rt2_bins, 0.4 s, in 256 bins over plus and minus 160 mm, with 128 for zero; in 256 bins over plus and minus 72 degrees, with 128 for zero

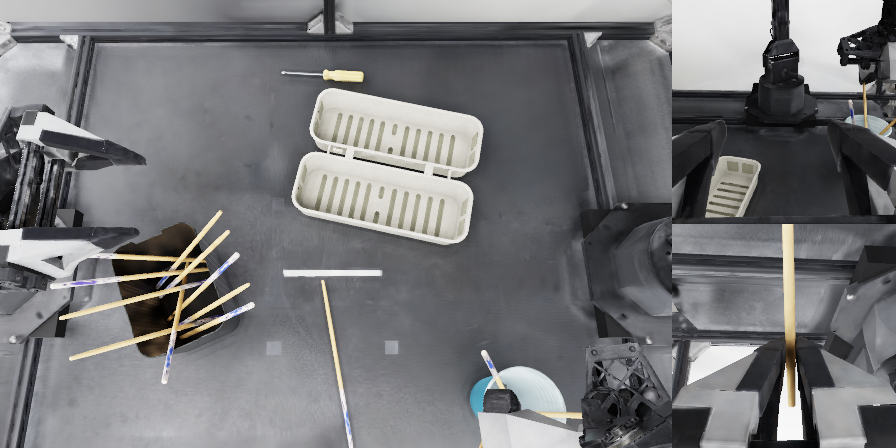R -178 -298 187, 4 -47 -88, 99 10 -1, 4. L 7 167 334, 2 -100 4, -100 -2 2, 57. Camera -123 -4 691, 28 0 -96, 0 -100 0

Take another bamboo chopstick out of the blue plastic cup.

0 130 104 196 125 128 129 255 128 128 128 128 128 128 0
